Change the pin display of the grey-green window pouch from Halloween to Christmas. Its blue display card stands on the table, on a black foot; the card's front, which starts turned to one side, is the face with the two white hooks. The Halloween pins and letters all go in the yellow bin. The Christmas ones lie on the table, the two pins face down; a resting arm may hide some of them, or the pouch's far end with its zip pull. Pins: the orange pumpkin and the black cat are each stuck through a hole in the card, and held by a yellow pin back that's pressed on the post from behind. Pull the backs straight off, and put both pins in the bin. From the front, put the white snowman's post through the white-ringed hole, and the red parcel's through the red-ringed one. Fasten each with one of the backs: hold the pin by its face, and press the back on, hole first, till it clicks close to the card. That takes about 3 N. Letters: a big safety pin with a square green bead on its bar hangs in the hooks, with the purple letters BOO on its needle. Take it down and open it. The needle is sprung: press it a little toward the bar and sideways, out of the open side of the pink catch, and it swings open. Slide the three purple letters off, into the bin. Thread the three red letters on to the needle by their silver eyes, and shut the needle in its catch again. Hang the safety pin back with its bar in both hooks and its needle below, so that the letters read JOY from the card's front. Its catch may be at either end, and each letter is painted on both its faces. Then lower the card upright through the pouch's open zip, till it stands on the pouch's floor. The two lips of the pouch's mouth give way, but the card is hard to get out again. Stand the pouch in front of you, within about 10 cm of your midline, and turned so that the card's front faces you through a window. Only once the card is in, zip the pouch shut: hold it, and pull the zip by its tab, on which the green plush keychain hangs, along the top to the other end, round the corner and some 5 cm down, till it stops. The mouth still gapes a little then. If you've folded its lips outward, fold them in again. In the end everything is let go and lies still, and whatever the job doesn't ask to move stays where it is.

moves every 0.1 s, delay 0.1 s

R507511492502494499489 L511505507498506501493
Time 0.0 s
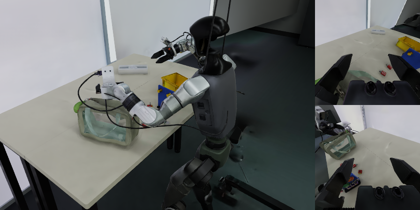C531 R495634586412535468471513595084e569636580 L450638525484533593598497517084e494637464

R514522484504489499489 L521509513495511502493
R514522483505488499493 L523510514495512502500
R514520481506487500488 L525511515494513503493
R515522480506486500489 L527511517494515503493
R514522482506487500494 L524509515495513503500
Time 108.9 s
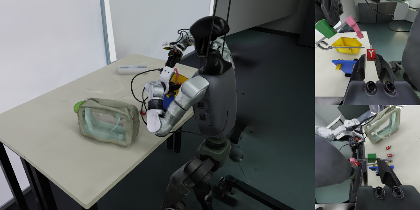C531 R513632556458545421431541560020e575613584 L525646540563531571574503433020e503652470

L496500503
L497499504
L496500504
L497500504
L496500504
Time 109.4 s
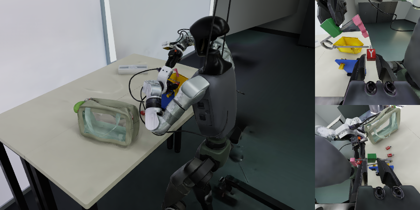C531 R513632556458545421431541560020e575613584 L523646542563531571574503433020e501651470

L495499505
L496499504
L496500504
L496500505
L496499505
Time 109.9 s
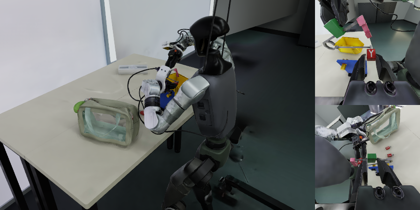C531 R513632556458545421431541560020e575613584 L522646543564531570573503432020e500650472

L495499505
L495499505
L496500505
L498500503
hold
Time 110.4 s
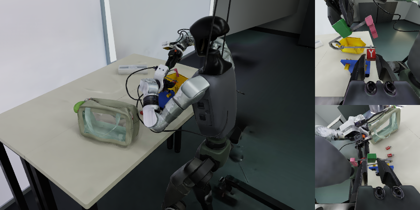C531 R513632556458545421431541560020e575613584 L520646545564531571574502433020e499650474

hold
hold
L494499505
L489498510
L486498513
L486499513501499500490
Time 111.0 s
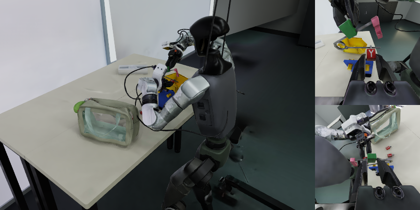C531 R513632556458545421431541560020e575613584 L517645547563531571574503433020e498649476

L485499513
L485499514500499501490
L484498514
L485499514500499501490
L490499509
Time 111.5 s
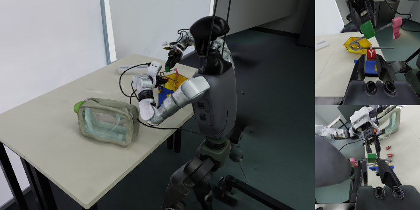C531 R513632556458545421431541560020e575613584 L511645553562532572575503434020e496646481

L496499504
L499498500501500500514
L500498500501500500512
L500498500501500500508
hold
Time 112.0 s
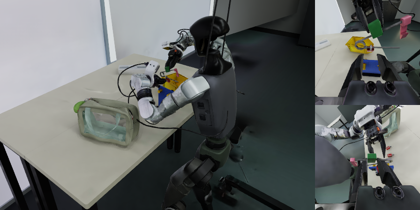C531 R513632556458545421431541560020e575613584 L509645555562532572575504434030e496646482

hold
hold
L490496490499497500500
L480493479498493500500
L481494478498494499500
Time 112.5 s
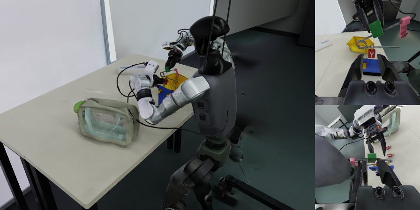C531 R513632556458545421431541560020e575613584 L506645553559533574577504436030e496646481

L490499488497489498500
L495505496496484498500
L495510498494479499500
L495510498493478499500
L495511498493478498500
